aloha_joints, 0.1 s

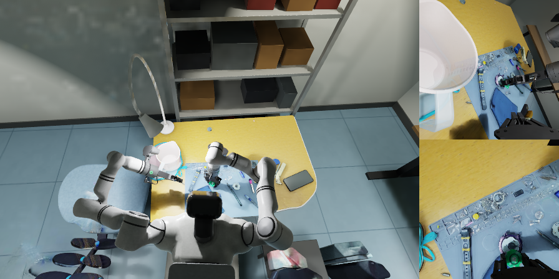R joints 77 102 -117 -79 -110 -104 273, 303 -35 49, 0 0 -100, -35 -94 0, 34. L joints -20 -77 86 97 72 90 -187, 270 123 140, 0 -76 -65, -36 -60 71, 4. Camera -152 -3 1195, 53 -1 -85, 3 -100 3
[-0.354, -1.342, 1.507, 1.700, 1.263, 1.576, -3.269, 0.06, 1.351, 1.777, -2.049, -1.377, -1.926, -1.811, 4.759, 0.55]

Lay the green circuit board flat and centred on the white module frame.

[-0.354, -1.342, 1.507, 1.700, 1.263, 1.576, -3.269, 0.05, 1.347, 1.772, -2.054, -1.330, -1.935, -1.791, 4.712, 0.39]
